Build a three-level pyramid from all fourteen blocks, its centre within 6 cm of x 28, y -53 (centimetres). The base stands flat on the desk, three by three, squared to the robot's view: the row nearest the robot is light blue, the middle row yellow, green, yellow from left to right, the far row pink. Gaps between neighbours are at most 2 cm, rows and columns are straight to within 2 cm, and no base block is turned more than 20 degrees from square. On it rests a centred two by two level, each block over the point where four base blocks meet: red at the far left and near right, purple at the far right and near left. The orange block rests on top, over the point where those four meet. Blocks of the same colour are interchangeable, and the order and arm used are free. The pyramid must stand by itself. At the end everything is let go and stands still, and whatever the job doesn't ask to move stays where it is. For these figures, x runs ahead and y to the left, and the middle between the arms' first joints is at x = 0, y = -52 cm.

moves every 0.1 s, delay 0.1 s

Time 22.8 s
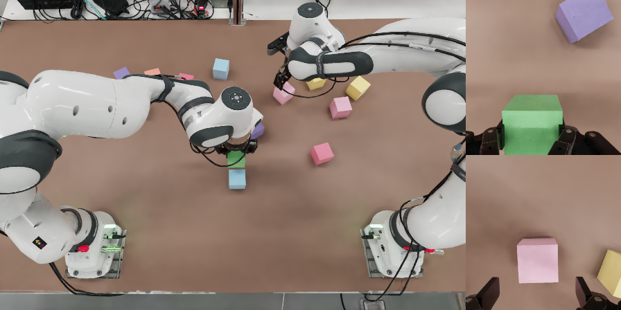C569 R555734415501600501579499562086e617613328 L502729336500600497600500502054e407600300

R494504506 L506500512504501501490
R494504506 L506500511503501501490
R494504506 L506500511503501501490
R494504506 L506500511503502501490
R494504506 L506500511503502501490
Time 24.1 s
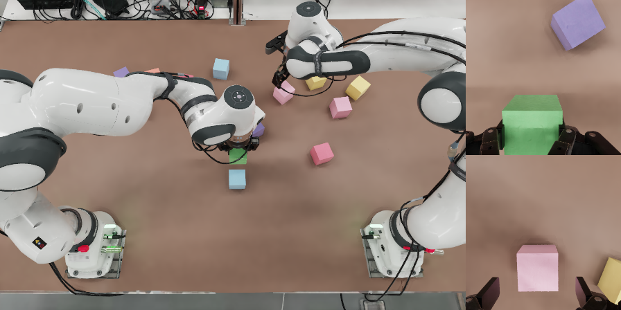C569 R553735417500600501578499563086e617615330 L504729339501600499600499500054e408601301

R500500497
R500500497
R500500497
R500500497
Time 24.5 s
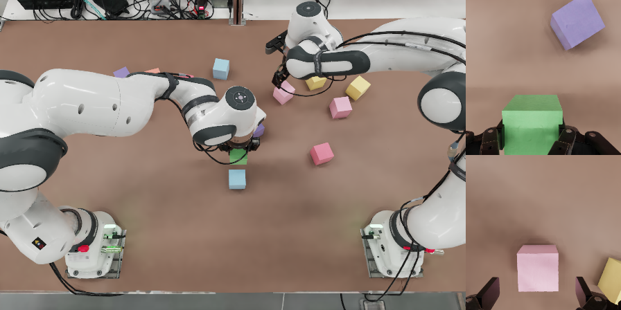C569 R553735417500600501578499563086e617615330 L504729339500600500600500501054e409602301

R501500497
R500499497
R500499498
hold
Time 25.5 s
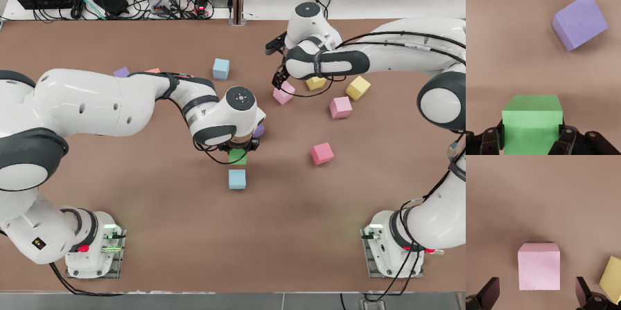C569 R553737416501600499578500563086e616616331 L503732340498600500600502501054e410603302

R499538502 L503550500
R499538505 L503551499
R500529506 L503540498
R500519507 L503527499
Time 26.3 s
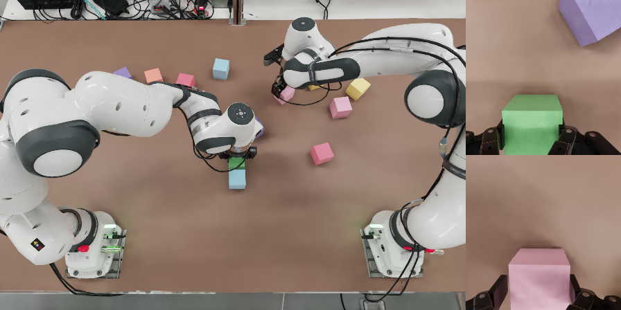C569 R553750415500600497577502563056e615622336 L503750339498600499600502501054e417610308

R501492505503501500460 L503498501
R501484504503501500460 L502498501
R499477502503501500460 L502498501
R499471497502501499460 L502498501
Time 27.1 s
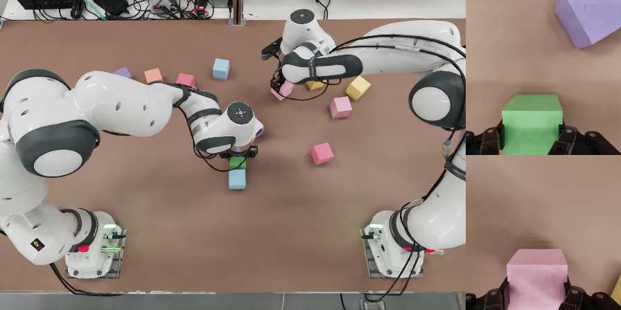C569 R549739415500600500576500565055e615618332 L504749340499600499600501501054e417610309

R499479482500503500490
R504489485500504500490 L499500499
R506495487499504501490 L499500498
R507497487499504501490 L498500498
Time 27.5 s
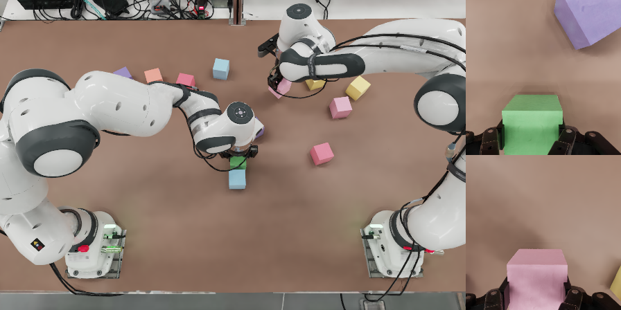C569 R547735414501600500576499565055e614616330 L504749340500600499600500501054e417610309

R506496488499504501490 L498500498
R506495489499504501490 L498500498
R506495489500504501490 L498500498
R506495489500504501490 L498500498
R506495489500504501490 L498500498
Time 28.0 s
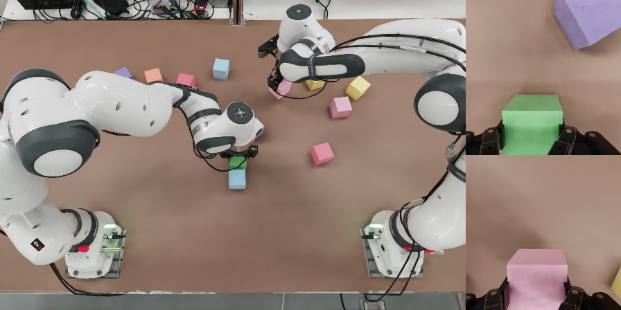C569 R547735413501600500576499565055e615615330 L504749340500600499600500501054e417610309

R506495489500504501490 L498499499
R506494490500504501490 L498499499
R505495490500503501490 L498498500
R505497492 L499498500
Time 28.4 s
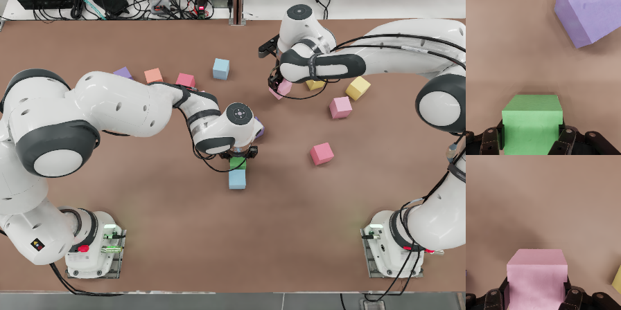C569 R547734412501600500577499564055e615615329 L504750339500600499600500501054e417610309

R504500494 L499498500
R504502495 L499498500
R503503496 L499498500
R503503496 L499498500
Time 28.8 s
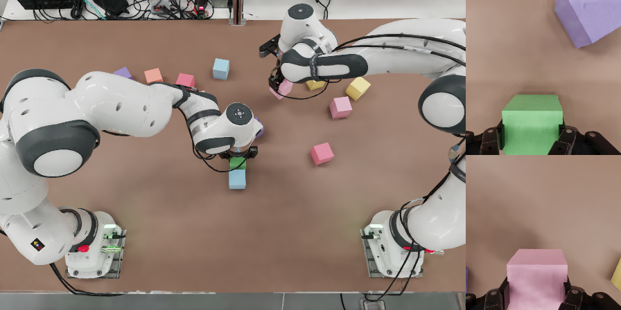C569 R548733412501600500577499563055e615614328 L504750340500600499600500501054e416610308

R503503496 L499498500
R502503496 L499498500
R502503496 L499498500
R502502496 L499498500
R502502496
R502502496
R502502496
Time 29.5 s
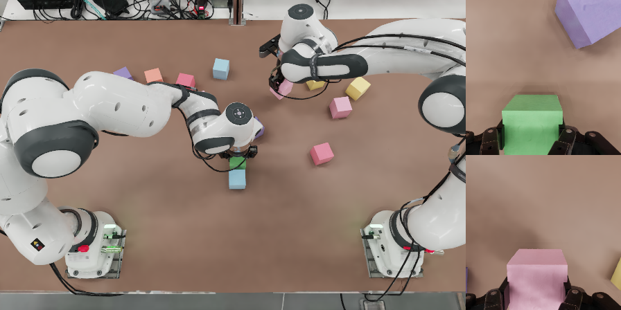C569 R548733412501600500577499563055e615613328 L504749340500600500600500501054e416609308

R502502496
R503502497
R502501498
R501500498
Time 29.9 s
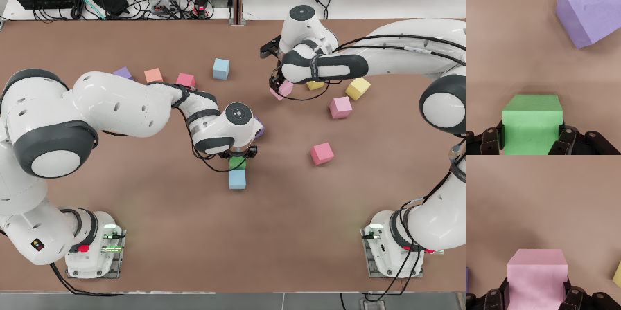C569 R548734411500600500578500563055e615613328 L503749340500600500600500501054e416609308

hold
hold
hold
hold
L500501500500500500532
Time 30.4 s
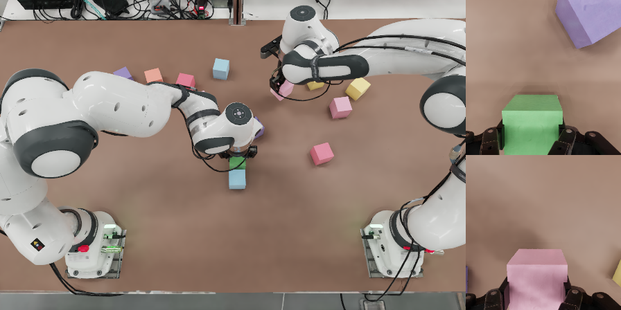C569 R548734411500600500578500563055e615613327 L503749340500600500600500501054e416609308

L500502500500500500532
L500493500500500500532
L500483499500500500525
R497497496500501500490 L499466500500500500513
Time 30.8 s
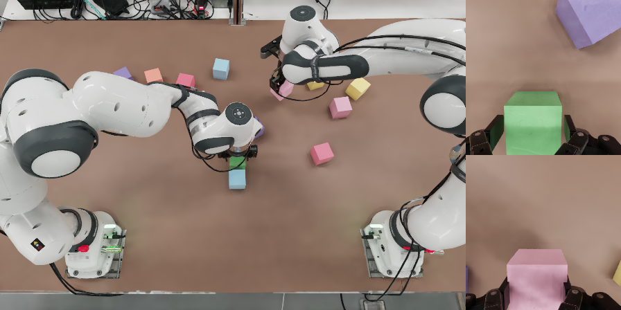C569 R548734411500600500578500562055e615613327 L504748340500600500600500501084e415608307

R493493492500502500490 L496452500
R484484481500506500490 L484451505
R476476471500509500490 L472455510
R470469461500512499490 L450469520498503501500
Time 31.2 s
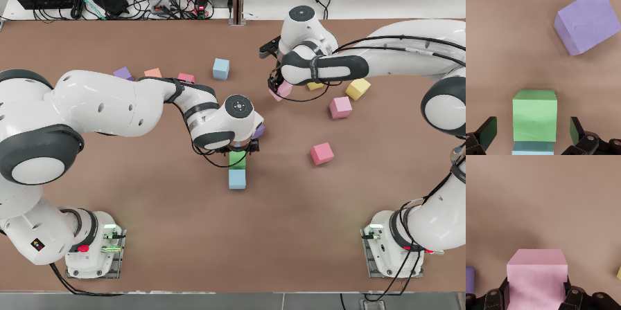C569 R545731408499600500581501558055e614611325 L502736342500600502600500503086e410604303

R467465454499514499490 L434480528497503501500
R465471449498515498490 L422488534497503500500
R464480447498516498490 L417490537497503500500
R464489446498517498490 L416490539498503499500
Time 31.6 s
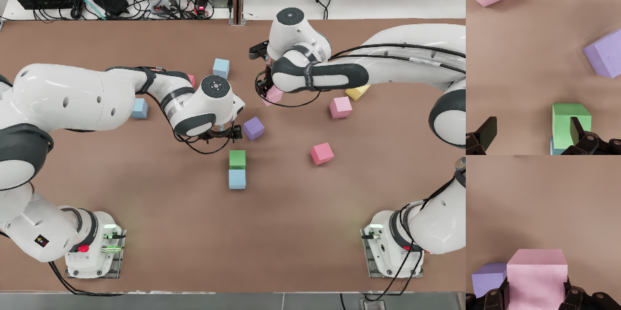C569 R532722394499600501589501545055e612607318 L482731353498600501600501502086e400598299

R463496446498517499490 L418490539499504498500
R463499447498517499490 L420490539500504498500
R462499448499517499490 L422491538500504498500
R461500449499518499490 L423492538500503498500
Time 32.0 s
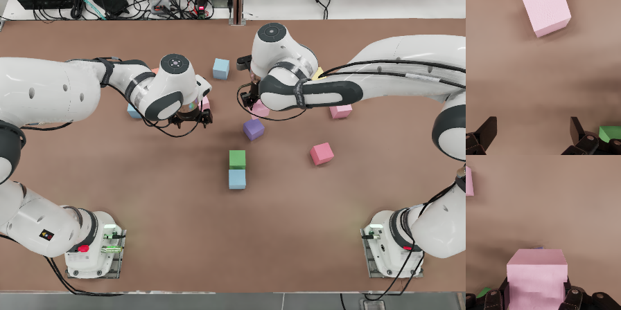C569 R520721377499600500596501527055e608605312 L456728367498600500600502501086e391594296

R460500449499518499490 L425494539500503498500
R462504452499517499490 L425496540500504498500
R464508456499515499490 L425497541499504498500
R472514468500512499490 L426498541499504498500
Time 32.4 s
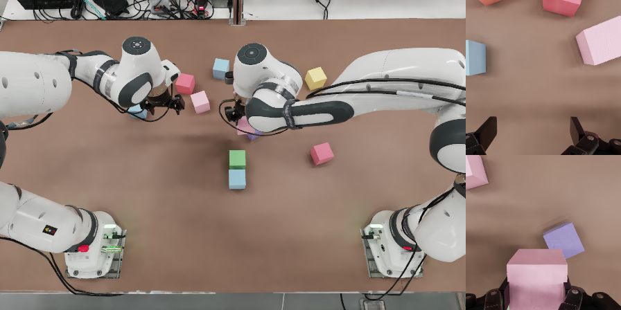C569 R508721361499600500600501509055e604605308 L431727380498600500600502500086e385593294

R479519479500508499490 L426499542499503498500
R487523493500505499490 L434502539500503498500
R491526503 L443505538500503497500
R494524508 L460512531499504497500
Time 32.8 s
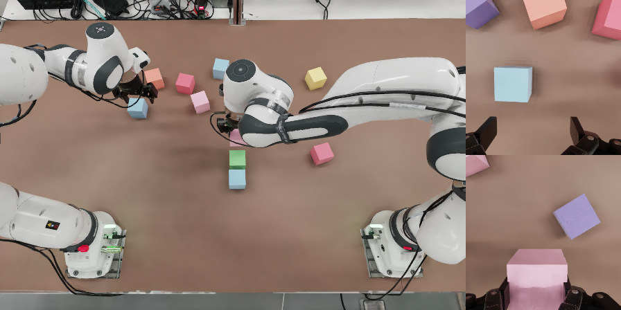C569 R504724354499600499600501501055e601606307 L407726390498600501600502500086e381593296

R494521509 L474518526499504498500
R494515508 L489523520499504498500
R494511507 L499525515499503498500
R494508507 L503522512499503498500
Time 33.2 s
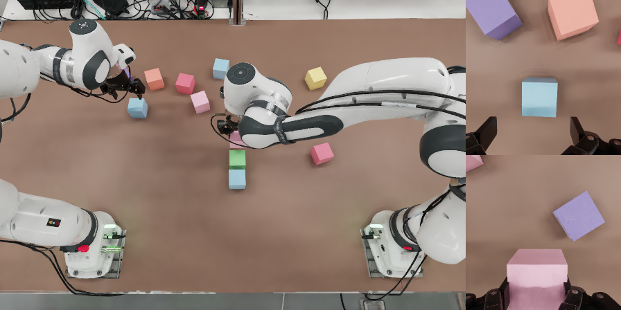C569 R504728354499600498600501500055e600607308 L400730394498600500600502499086e380594300

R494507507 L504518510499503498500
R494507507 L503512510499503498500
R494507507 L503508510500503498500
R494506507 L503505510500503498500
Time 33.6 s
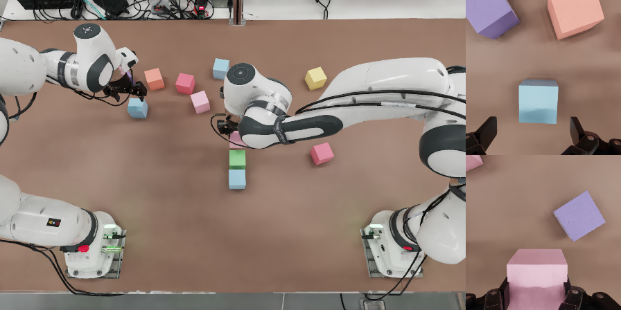C569 R504728355499600499600501501055e600607308 L400734395498600500600502499086e381595303

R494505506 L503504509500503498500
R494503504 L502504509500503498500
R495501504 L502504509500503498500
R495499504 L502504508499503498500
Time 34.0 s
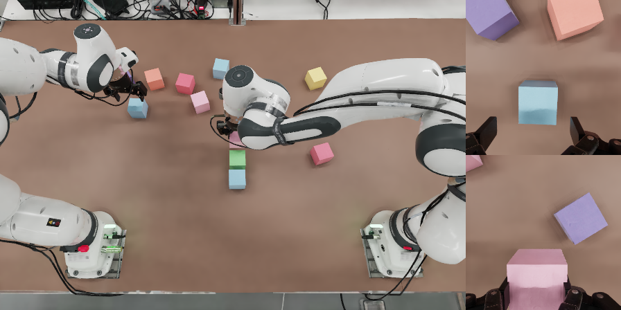C569 R504730355500600499600500501055e599608309 L400734395499600500600501499086e381595303

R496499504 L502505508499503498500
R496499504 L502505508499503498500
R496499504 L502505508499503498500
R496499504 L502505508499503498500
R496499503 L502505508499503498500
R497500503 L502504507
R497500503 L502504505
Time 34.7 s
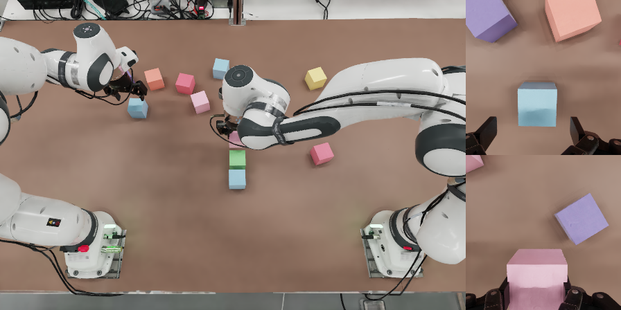C569 R503730355499600499600501501055e599608309 L400734396500600500600500497086e381595304

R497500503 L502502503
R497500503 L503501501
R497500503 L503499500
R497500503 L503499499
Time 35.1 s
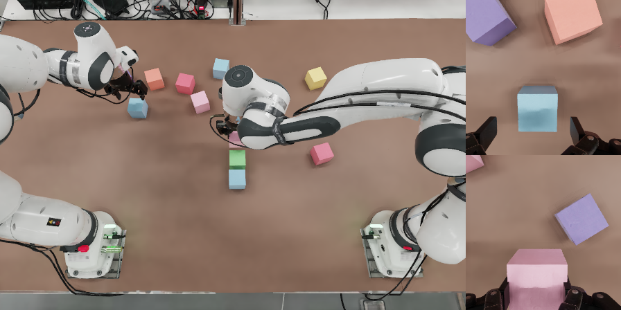C569 R503730355499600500600501501055e599608309 L400735397500600500600500496086e381596306

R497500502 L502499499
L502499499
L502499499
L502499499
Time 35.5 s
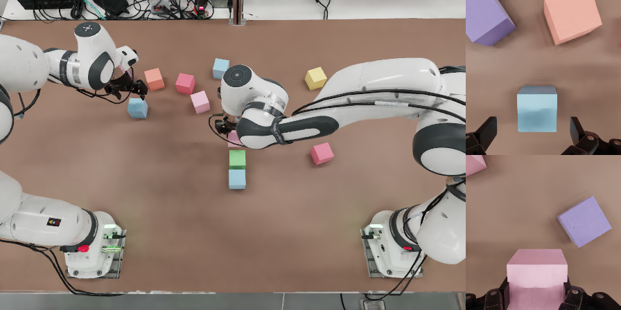C569 R502730356499600500600501501055e599609310 L400735397500600500600500496086e381596306

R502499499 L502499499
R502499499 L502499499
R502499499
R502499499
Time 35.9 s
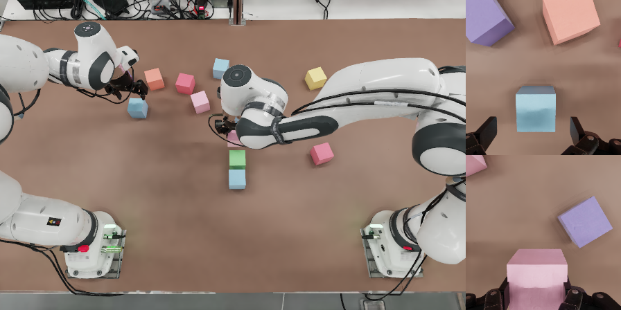C569 R502730356499600500600501501055e598609310 L401735397500600500600500496086e381596306

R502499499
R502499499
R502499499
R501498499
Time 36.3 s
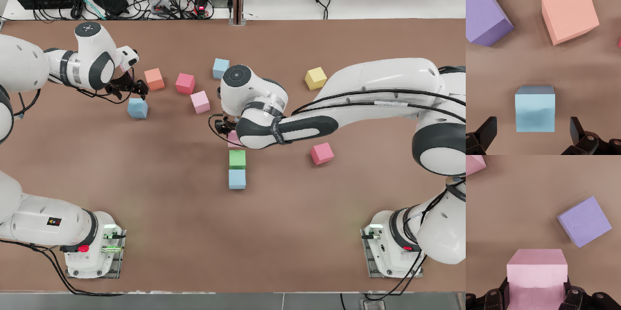C569 R502730356500600500600500501055e598609310 L401735397500600500600500496086e381596306

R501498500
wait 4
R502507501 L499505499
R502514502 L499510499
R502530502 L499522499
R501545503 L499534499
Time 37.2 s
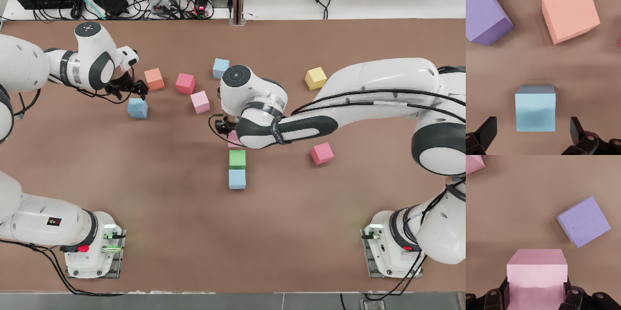C569 R503732356501600500600499502055e597610311 L401736397500600499600500496086e381597307

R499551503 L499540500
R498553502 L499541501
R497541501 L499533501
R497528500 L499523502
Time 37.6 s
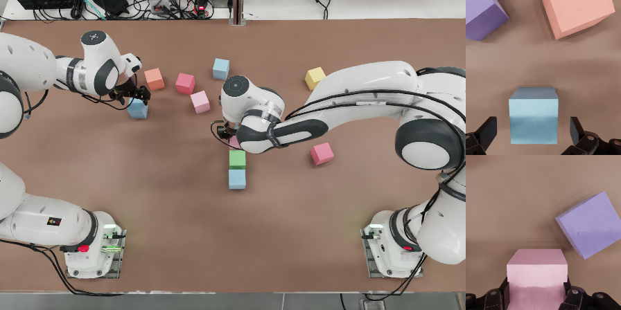C569 R504746356502600499600498502055e594615314 L401746396501600498600499496086e382599312

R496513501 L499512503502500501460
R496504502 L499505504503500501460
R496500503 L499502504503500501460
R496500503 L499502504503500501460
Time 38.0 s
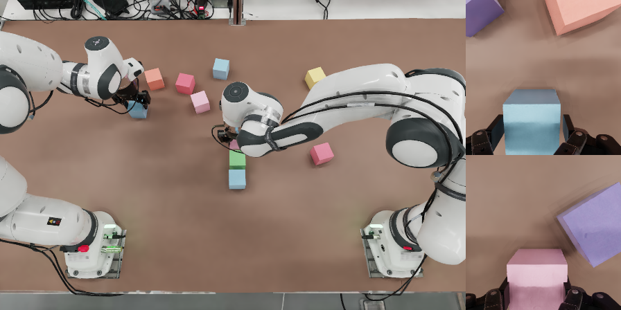C569 R504749356502600499600498502055e593617315 L401749396501600498600499496056e382601315

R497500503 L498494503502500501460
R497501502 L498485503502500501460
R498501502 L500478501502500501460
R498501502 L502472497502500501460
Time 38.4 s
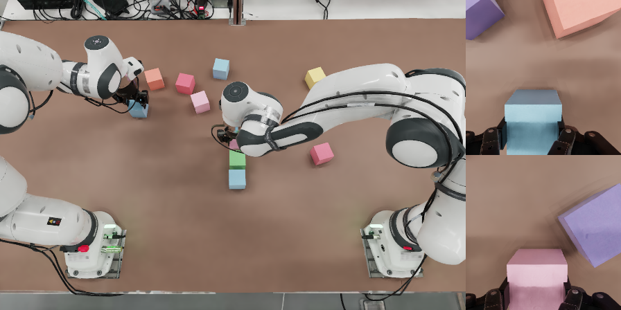C569 R503749356501600499600499502055e593617315 L401747397501600498600499496053e382600314

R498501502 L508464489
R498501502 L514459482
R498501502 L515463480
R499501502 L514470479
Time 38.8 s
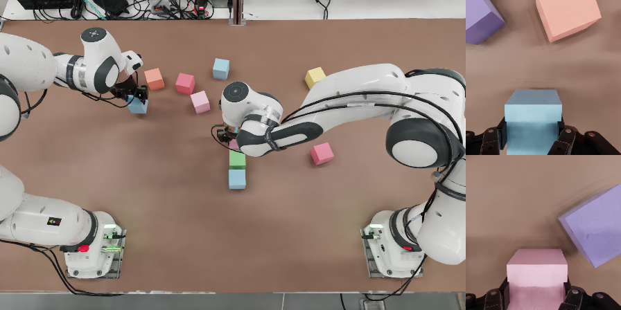C569 R503749357501600499600499502055e592617315 L404738396501600499600499494053e381597308

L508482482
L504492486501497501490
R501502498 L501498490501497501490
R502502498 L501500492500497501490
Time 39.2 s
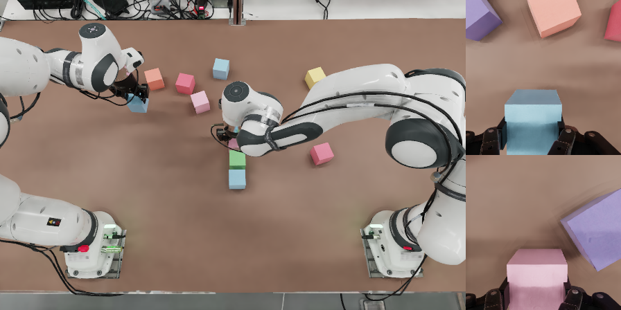C569 R502749357500600500600500501055e592617315 L406733394500600499600499494053e381595303

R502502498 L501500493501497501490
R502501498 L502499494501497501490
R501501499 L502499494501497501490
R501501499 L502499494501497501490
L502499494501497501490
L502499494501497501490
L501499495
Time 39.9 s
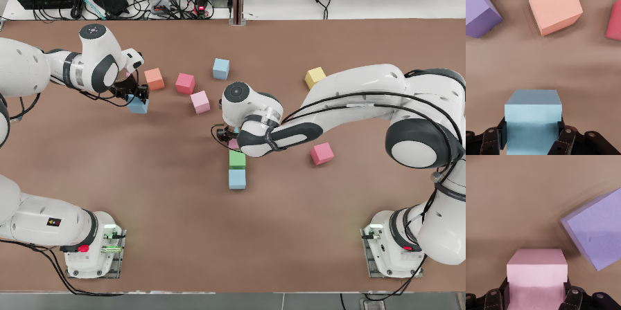C569 R503749357500600500600500501055e592617315 L406734393500600499600500496053e381595303

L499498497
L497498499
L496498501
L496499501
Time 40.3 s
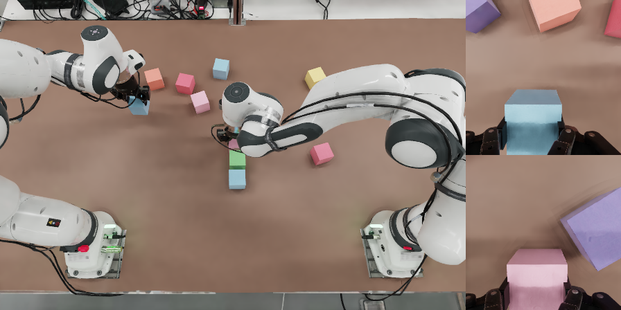C569 R503750357500600500600500501055e592617315 L407733391500600499600500497053e381595302

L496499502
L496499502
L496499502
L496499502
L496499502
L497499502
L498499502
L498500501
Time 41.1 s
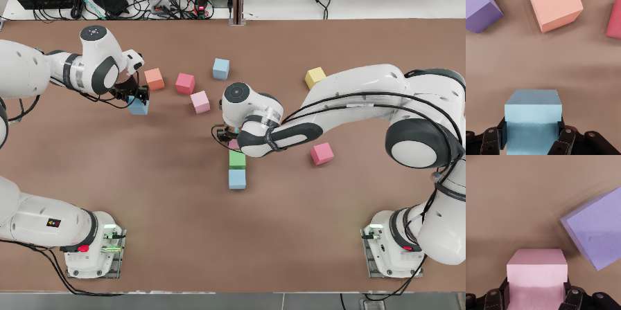C569 R503750357500600500600500501055e592617315 L407733392500600499600500497053e381594301

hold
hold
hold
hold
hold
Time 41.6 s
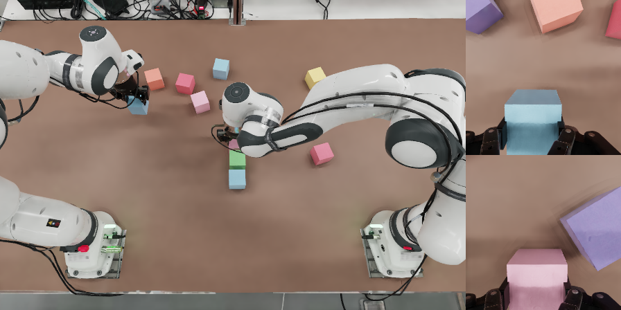C569 R503750357500600500600500501055e592617315 L406733392500600500600500497053e381594301

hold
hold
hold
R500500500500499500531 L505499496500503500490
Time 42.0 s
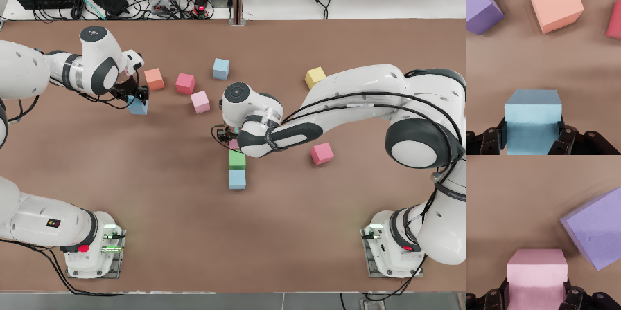C569 R503750357500600500600500501055e592617315 L406733392500600500600500497053e381594301

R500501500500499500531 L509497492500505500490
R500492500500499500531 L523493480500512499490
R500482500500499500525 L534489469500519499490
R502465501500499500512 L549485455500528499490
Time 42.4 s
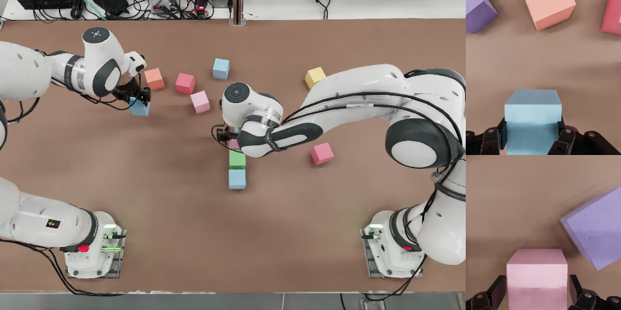C569 R503749357500600500600500501085e593616315 L411732388499600500599501489053e382594298

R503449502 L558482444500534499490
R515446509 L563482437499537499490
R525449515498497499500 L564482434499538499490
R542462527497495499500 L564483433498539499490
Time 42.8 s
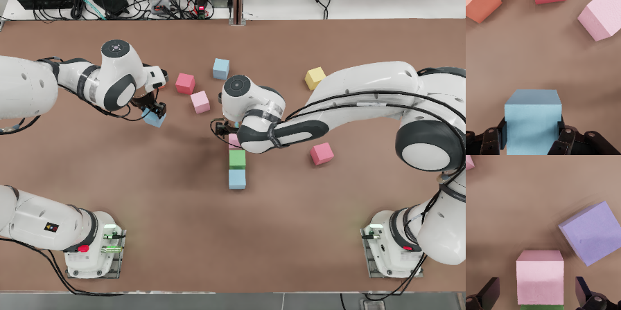C569 R504737361500600504600500502086e597612313 L429728372499600502590502456053e383591289

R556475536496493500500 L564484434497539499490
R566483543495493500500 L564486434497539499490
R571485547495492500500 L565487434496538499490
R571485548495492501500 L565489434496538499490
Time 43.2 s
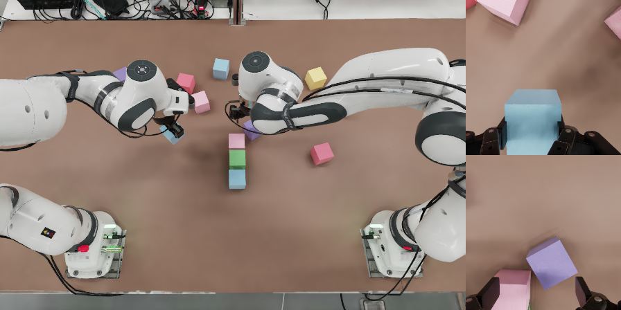C569 R521732377501600503600499508086e605608314 L449725354498600503565503424053e384590280

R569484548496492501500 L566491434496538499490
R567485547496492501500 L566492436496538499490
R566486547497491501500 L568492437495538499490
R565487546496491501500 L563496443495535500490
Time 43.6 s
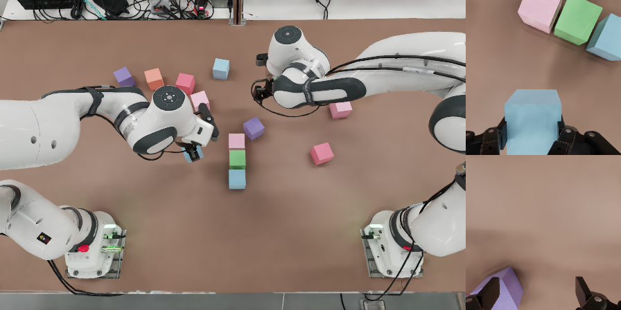C569 R542730396501600503599498515086e613606317 L467722335499600505532505405053e386590277

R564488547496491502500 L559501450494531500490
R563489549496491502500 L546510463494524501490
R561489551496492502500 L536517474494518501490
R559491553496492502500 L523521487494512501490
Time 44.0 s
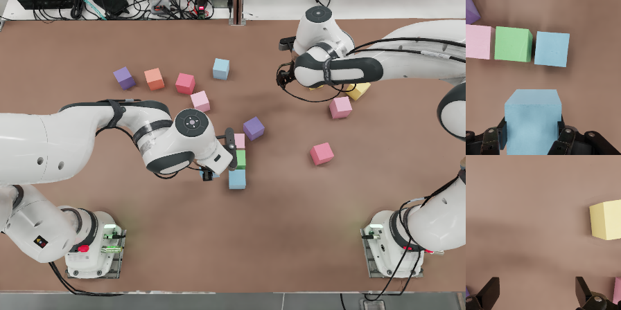C569 R565729412502600503597497523086e620606321 L480722321500600504507504400053e389591277

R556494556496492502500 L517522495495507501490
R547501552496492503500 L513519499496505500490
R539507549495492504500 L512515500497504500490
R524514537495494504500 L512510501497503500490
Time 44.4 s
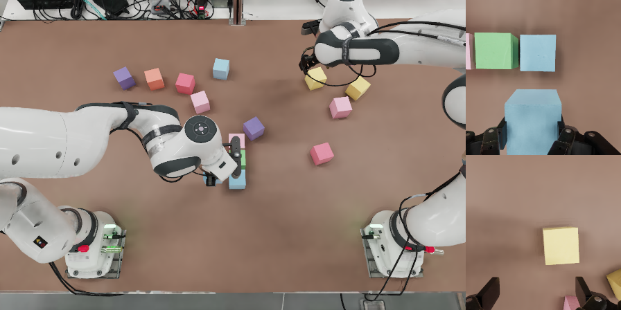C569 R585727427503600504595496530086e625608326 L482728319499600502503502400053e393592281

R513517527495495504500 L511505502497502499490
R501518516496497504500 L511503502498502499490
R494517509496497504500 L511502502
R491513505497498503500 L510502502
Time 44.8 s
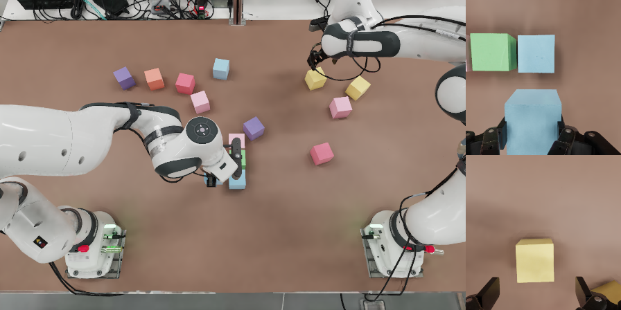C569 R591733433503600502595497532086e626613331 L482729319500600502502502400053e394592282

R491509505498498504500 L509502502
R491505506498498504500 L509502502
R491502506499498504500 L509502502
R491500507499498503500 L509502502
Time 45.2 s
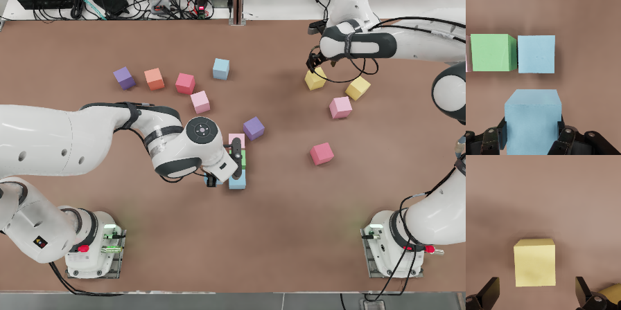C569 R590735432503600501595497532086e626614332 L482729319500600502502502400053e394592282

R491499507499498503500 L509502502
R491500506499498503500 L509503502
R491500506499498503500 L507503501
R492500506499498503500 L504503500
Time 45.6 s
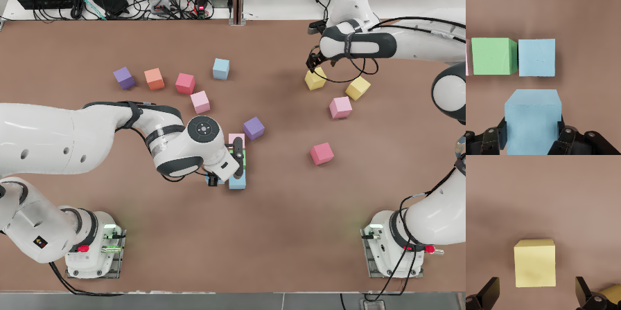C569 R590735433503600501595497532086e626614332 L484729320500600501502501400053e395592283

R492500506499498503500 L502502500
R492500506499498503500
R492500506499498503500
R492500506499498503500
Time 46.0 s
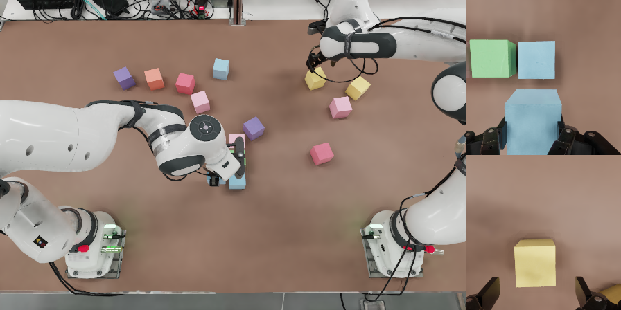C569 R590735433503600501595497532086e626614333 L484729320500600501502501400053e396593284

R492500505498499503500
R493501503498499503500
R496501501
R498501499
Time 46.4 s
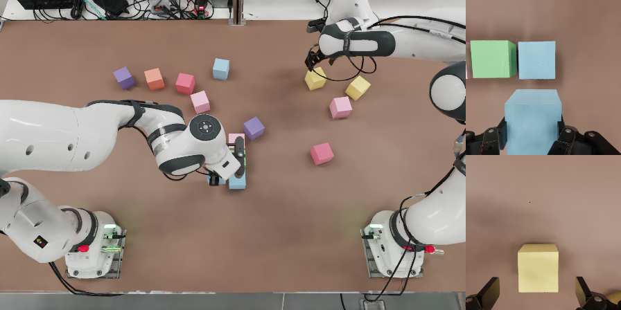C569 R589735435500600501594499534086e626615333 L484729320500600501501501400053e396593284

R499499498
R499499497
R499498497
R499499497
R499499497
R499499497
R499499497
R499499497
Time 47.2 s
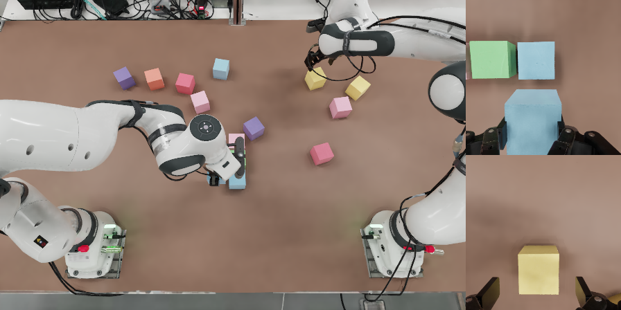C569 R588736435500600501594500534086e626616334 L485729320500600500500500400053e396593285

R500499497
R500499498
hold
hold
